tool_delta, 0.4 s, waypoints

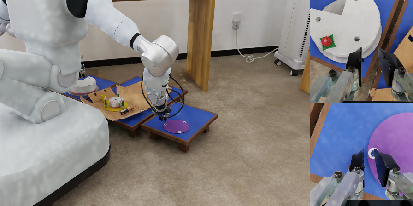R 49 832 1412, 16 86 48, 95 0 -30, 15. L -425 723 1733, 14 81 57, 97 0 -23, 25. Camera 959, 0 46 89, 100 0 0

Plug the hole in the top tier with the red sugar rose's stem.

R500500500500500500499 L511457505510498487502
